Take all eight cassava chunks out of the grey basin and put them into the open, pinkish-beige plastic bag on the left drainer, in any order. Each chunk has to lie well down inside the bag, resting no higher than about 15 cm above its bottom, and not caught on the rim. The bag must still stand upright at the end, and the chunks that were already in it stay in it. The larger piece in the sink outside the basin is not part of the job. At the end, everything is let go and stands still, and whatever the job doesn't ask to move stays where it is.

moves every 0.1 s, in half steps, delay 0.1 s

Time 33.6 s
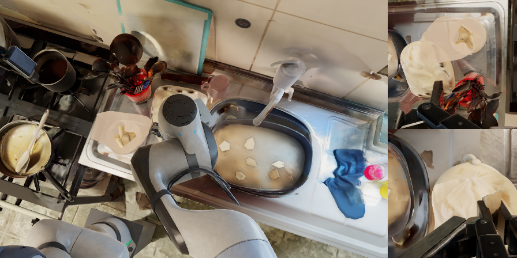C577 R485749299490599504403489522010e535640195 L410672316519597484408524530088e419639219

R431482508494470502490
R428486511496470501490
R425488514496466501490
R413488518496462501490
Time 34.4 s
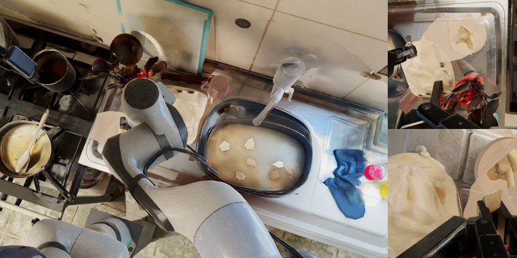C577 R463748306488599502401488498010e533644211 L410672316519597484408524530088e419639219

R428500511496488499490
R431516508494492500490
R437534508494496500490
R435546506496496499490
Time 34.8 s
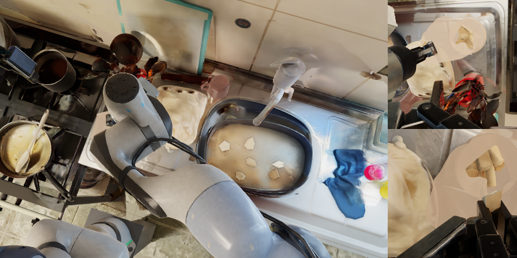C577 R453752309488599501401488494010e531648220 L410672316519597484408524530088e419639219

R449534504
R459544503
R473554500
R479566500
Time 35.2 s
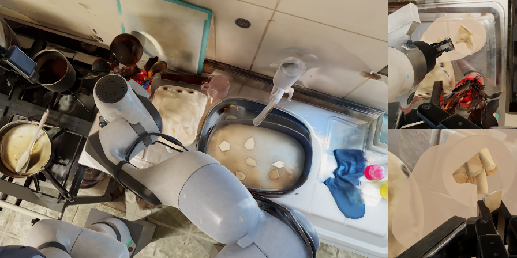C577 R447762310488599499401488493010e529652227 L410672316519597484408524530088e419639219

R485550499
R485556494
R485560494
R485570494
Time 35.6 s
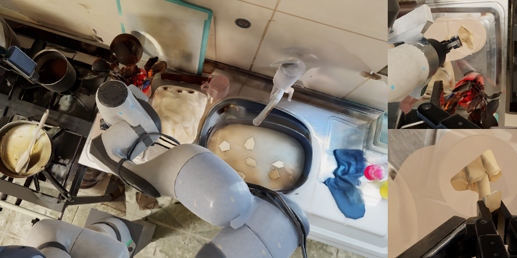C577 R445773310488599499401487493010e527657233 L410672316519597484408524530088e419639219

R489552491
R489550491
R491542492
R492534494
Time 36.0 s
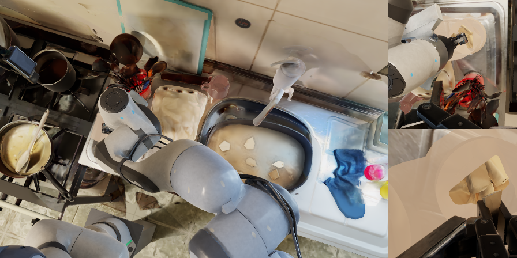C577 R443784310488599498401487493010e525661238 L410672316519597484408524530088e419639219

R492528496
R492520496
R493514498
R493506498
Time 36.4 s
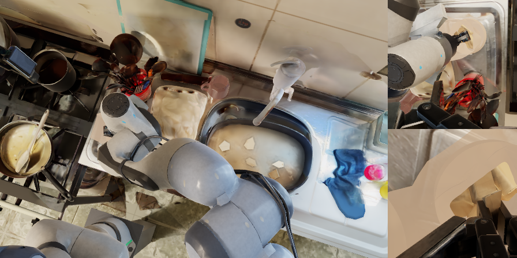C577 R443791309488599498401488493010e523664240 L410672316519597484408524530088e419639219

R494500500
R494498500
R494498500
R494500502
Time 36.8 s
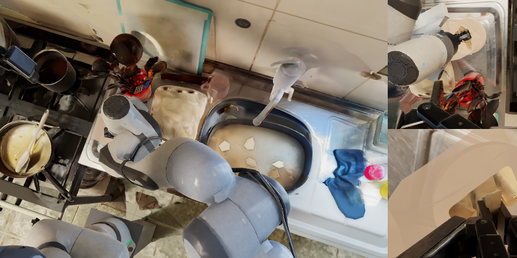C577 R442794309488599499401488493010e522665241 L410672316519597484408524530088e419639219

R494498502
R496496499
R496494499500500500523
R497492499500500500523
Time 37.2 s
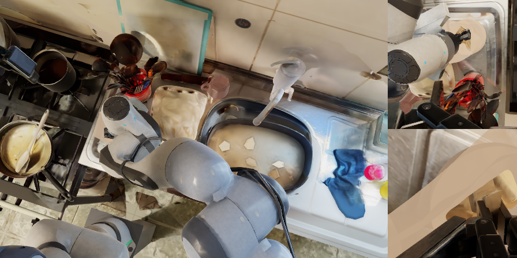C577 R442795309487599499401487493010e522666242 L410672316519597484408524530088e419639219

R497490499500500500523
R497490499500500500514
R499492496
R499492496
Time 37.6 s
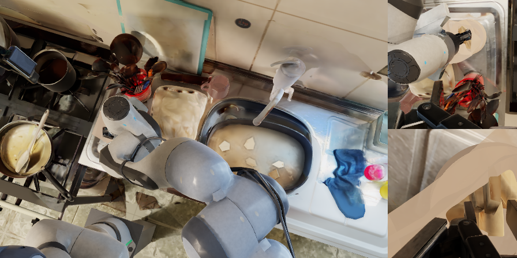C577 R442795310487599499401487493033e522666242 L410672316519597484408524530088e419639219

R499492498
R499492498
R499492498
R499492498
R501492497
R501492497
R501494497
R501494497
R503494497
R503496497
R503498497
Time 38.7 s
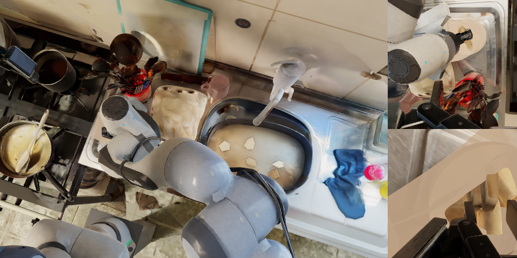C577 R441794309488599499401487493033e522666242 L410672316519597484408524530088e419639219

R501498497
R501500497
hold
R506472498
R510444499
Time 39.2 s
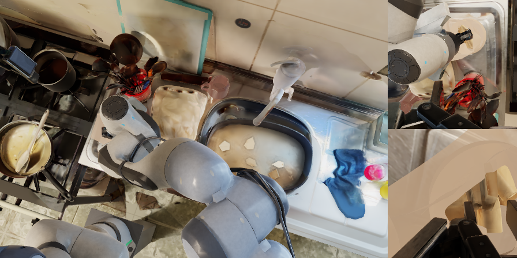C577 R442793309488599499401488493033e522664240 L410672316519597484408524530088e419639219

R515402499498500501521
R518370498500498500521
R522348497500496500520
R524338496501496502508
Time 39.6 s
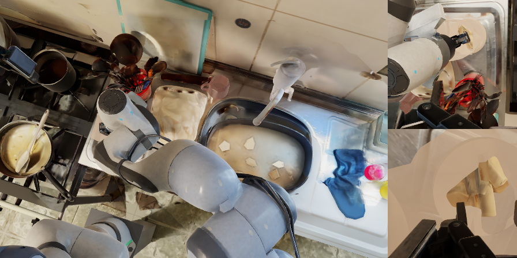C577 R443778310488599499401488495054e525658235 L410672316519597484408524530088e419639219

R543348490
R561360487
R580404480
R592446472501498502500
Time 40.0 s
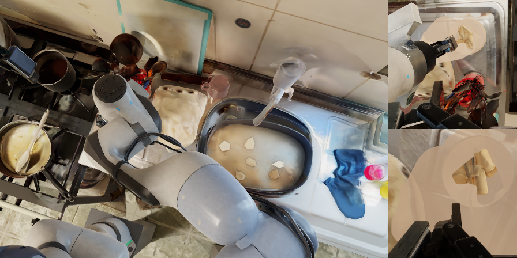C577 R450754309488599499401488495054e530650223 L410672316519597484408524530088e419639219

R596476467500500500500
R576494469
R574502470502506499500
R579506470503514501500
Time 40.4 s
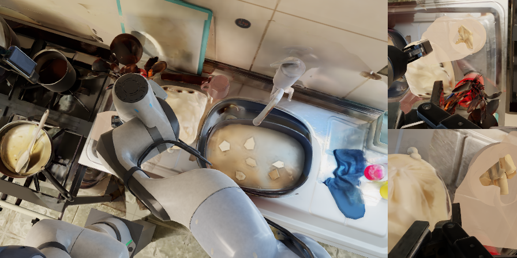C577 R463751305489599498401489498054e533644213 L410672316519597484408524530088e419639219

R587508470503518501500
R575504480504516501500
R579506483504518501494
R580508482505522503494
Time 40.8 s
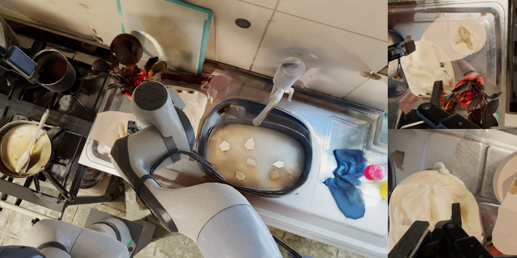C577 R474752300491600497401491507054e534642205 L410672316519597484408524530088e419639219

R587512482505528503494
R573510487507524502500
R575514486506524500500
R575516484506528500500
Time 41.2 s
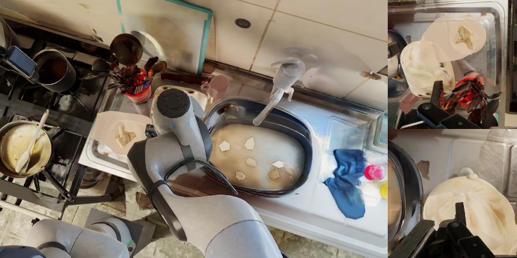C577 R486755297491600497402492519048e535640199 L410672316519597484408524530088e419639219

R583520484506530500500
R570516488507526502500
R572518487507526502500
R573520487507528502500
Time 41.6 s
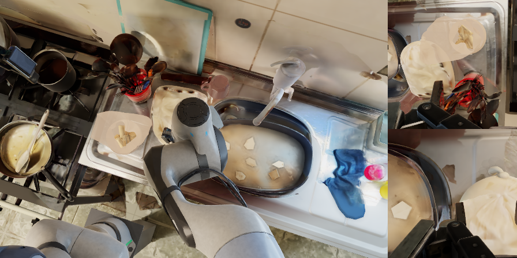C577 R498759293492600497406494532048e536639194 L410672316519597484408524530088e419639219

R582524486506532500500
R566520491506526500500
R568520490506526500500
R572522489506528500500
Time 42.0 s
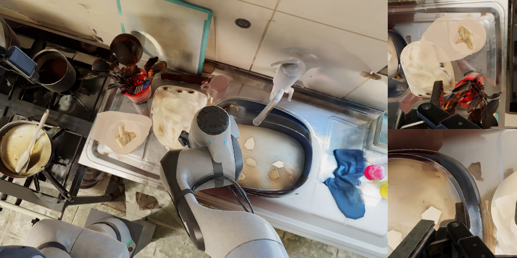C577 R509763290494600497411495545048e537639191 L410672316519597484408524530088e419639219

R580526487506530500500
R566520491508524499500
R568520490508526499500
R572522489508528499500
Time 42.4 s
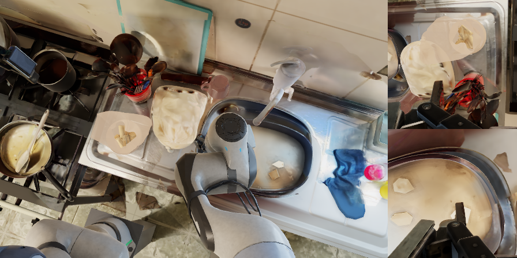C577 R520767287494600498418497557048e537639189 L410672316519597484408524530088e419639219

R582524488506530500500
R569520492506524500500
R572520495506524500500
R575522499508526498500
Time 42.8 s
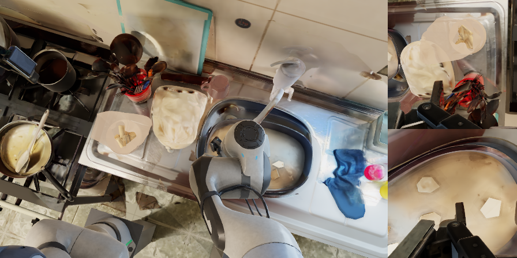C577 R531772284495600498426498567048e538639189 L410672316519597484408524530088e419639219

R583528498507530496500
R571524500507524496500
R575526503505524496500
R580530508504524494500
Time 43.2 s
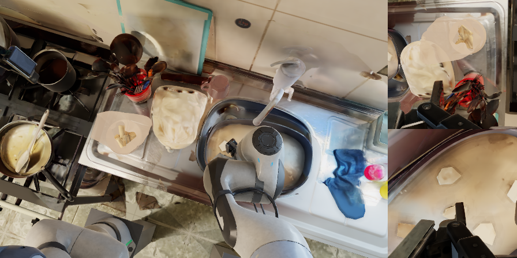C577 R541775283495600499437498577048e539639189 L410672316519597484408524530088e419639219

R590536511504528494500
R576534513503522497500
R576540515501522497500
R580544520501524496500
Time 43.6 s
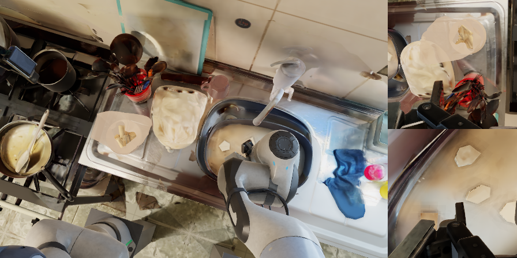C577 R553778282496600499448499585048e541639192 L410672316519597484408524530088e419639219

R588546524503528495500
R574540526503522497500
R575542530501522497500
R579546535501522497500
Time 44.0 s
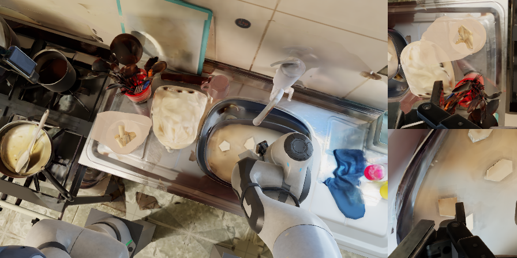C577 R564783281498600499460500592048e545640198 L410672316519597484408524530088e419639219

R584548538501524497500
R572546535501520497500
R561552533501514497500
R546554531503508497500
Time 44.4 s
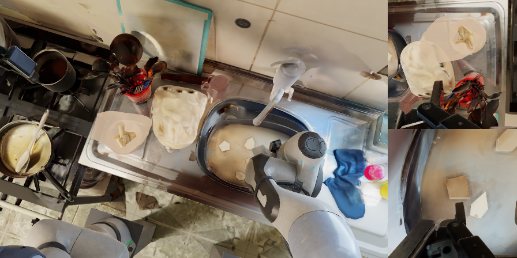C577 R574789283499600498471502596048e550641204 L410672316519597484408524530088e419639219

R537552530
R532548527
R530542526504502499500
R529534524
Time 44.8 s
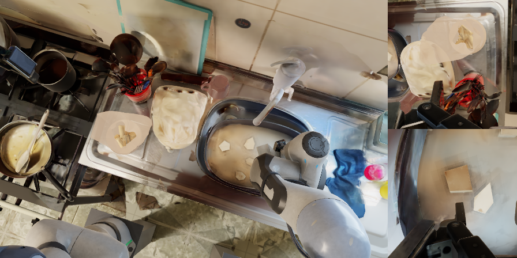C577 R577794284499600498474501596048e554643210 L410672316519597484408524530088e419639219

R528530522
R526528523
R526528521503500497500
R526530521
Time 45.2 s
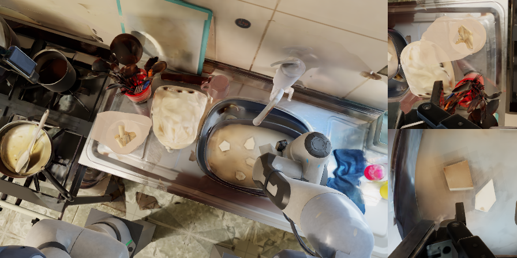C577 R579797284498600498475501597048e556644213 L410672316519597484408524530088e419639219

R522526522
R519522521
R517516520
R515514520
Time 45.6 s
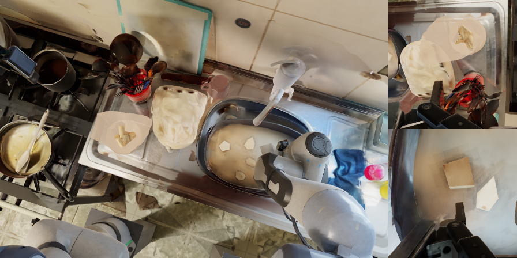C577 R580799284498600498475502597048e557645215 L410672316519597484408524530088e419639219

R515512520
R514512518
R511512515
R508510510
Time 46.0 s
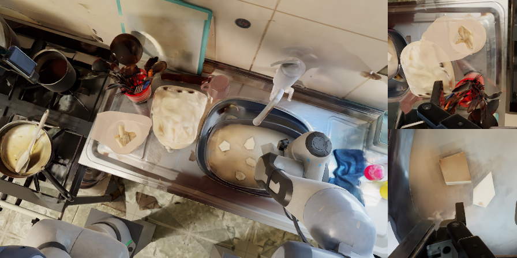C577 R581799286500600499475501597048e558646216 L410672316519597484408524530088e419639219

R502506508
R499502504
R496498501
R497496499
